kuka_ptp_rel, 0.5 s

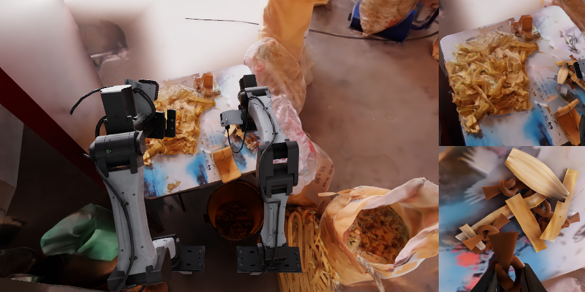R joints 8 122 109 -64 0 -88, 458 -93 113, 21 3 -98, 97 11 21, 18. L joints 10 73 104 -71 12 10, 307 178 399, 77 -7 -63, -10 -100 -1, 98. Camera -101 0 974, 48 1 -88, 1 -100 0

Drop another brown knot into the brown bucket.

R: PTP_REL {A1 1.08, A2 -10.04, A3 -13.11, A4 1.42, A5 -0.03, A6 4.40}
R: GRIP(13.2)
